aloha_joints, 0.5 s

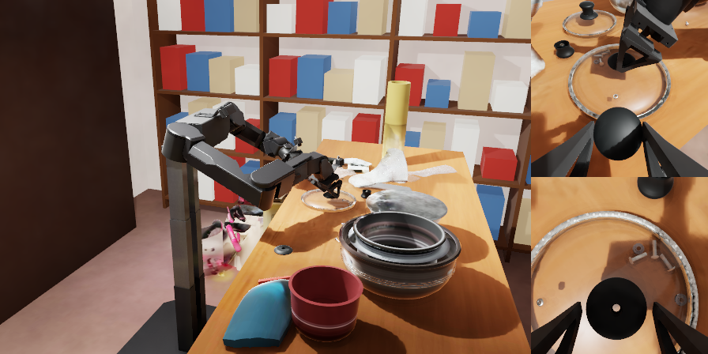R joints -72 15 78 -86 -73 -13 67, 615 67 47, 24 42 -87, 82 -57 -5, 69. L joints 31 -53 -51 141 46 41 -51, 478 153 89, 75 -42 -50, -49 -87 0, 46. Torso joints 20. Base. Camera 949 -1691 758, -31 89 -34, 95 33 0
[0.540, -0.922, -0.886, 2.460, 0.798, 0.707, -0.892, 0.46, -1.260, 0.257, 1.359, -1.500, -1.282, -0.233, 1.161, 0.69, 0.020, 0.000, 0.000, 0.000]

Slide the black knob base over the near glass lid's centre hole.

[0.540, -0.922, -0.886, 2.460, 0.798, 0.707, -0.892, 0.39, -1.257, 0.257, 1.361, -1.497, -1.280, -0.235, 1.157, 0.55, 0.020, 0.000, 0.000, 0.000]
